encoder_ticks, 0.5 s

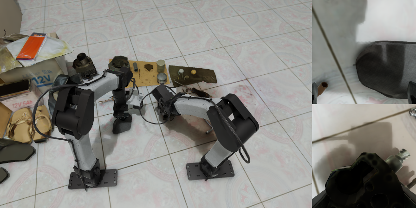R joints 35 90 47 -24 19 37, 303 -102 47, 49 -6 -87, -9 -100 1, 63. L joints -22 108 75 -58 0 70, 309 124 48, -1 2 -100, -100 3 1, 95. Camera -165 -9 835, 53 -3 -84, -7 -100 -1
2452,3075,2588,1771,2267,2467,63,1795,3271,2900,1383,2043,2839,95

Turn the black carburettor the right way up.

2452,3091,2571,1802,2264,2471,22,1795,3271,2900,1383,2043,2839,95
